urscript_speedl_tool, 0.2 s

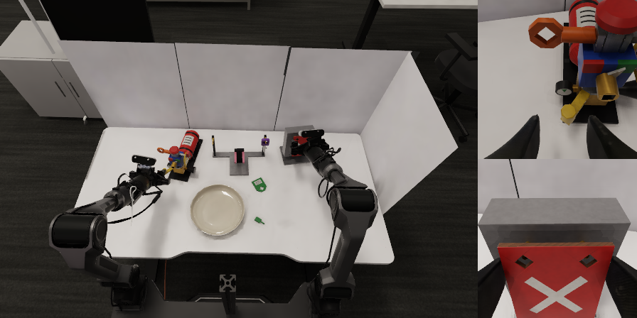R 265 882 674, -11 52 84, 99 1 12, 78. L -292 903 545, 15 64 75, 98 1 -20, 34. Camera 1028, 1 83 55, 100 -1 0

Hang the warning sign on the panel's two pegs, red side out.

speedl(in_tool([0.002, -0.002, 0.017, -0.01, 0.08, -0.02]), a=5) # right
rq_move(71) # right
speedl(in_tool([0.000, 0.000, 0.000, 0.00, 0.00, 0.00]), a=5) # left
rq_move(169) # left
